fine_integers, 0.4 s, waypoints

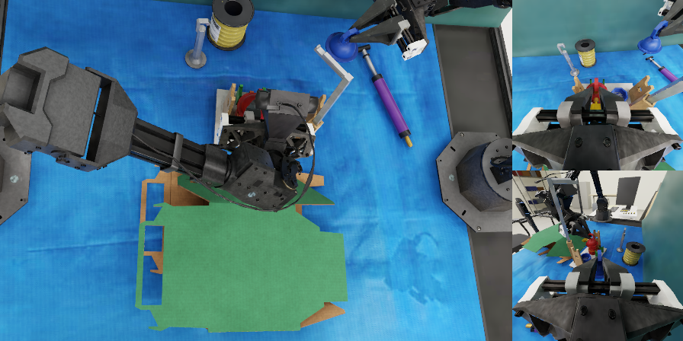R 233 -174 167, -36 91 -20, 93 36 -2, 6. L 104 -2 120, 86 -4 -51, -7 -100 -4, 7. Camera -249 189 892, 29 -22 -93, -5 -98 21
23310,-17450,16713,-10582,-15259,-8379,635,10367,-235,12014,27250,-1280,15522,705

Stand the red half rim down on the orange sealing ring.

23305,-17485,16776,-10595,-15242,-8356,0,10388,-106,11669,27280,-1399,15759,0
